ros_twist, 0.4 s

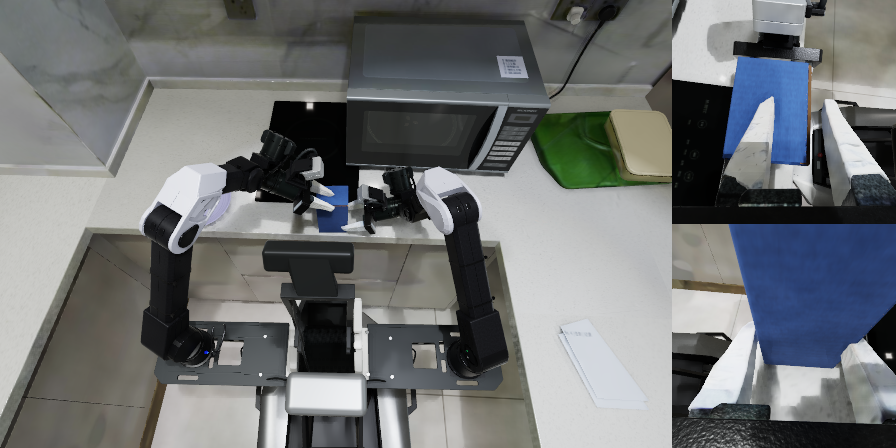R 358 -28 37, -3 94 -35, 100 3 0, 61. L 333 18 155, 1 -82 -57, -100 -5 6, 35. Camera -147 -36 888, 49 3 -87, 4 -100 -2

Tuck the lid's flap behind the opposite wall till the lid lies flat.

right_twist: {linear: {x: 0.000, y: 0.000, z: 0.000}, angular: {x: 0.00, y: 0.00, z: 0.00}}
right_gripper: {position: 0.050}
left_twist: {linear: {x: 0.000, y: 0.000, z: -0.007}, angular: {x: 0.00, y: 0.00, z: 0.00}}
left_gripper: {position: 0.035}
